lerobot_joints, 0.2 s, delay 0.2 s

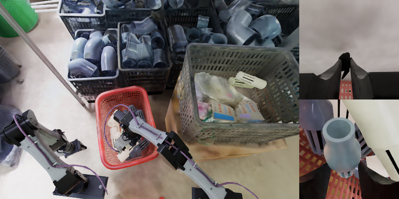R joints 58 163 138 -71 -8 -91, 277 104 179, -17 0 -99, 51 85 -9, 44. L joints 48 146 45 11 2 -72, 184 455 44, 1 -4 -100, 87 50 -1, 14. Camera 55 25 1082, 46 3 -89, 11 -99 2
{"right_j1.pos": 57.6, "right_j2.pos": 162.5, "right_j3.pos": 138.3, "right_j4.pos": -71.1, "right_j5.pos": -8.2, "right_j6.pos": -91.5, "right_grip.pos": 50, "left_j1.pos": 48.0, "left_j2.pos": 146.5, "left_j3.pos": 44.6, "left_j4.pos": 10.6, "left_j5.pos": 2.1, "left_j6.pos": -72.0, "left_grip.pos": 17}

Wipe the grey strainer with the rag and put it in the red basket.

{"right_j1.pos": 58.0, "right_j2.pos": 164.8, "right_j3.pos": 136.5, "right_j4.pos": -68.9, "right_j5.pos": -8.1, "right_j6.pos": -91.6, "right_grip.pos": 72, "left_j1.pos": 47.9, "left_j2.pos": 148.1, "left_j3.pos": 46.2, "left_j4.pos": 11.0, "left_j5.pos": 0.3, "left_j6.pos": -72.1, "left_grip.pos": 56}
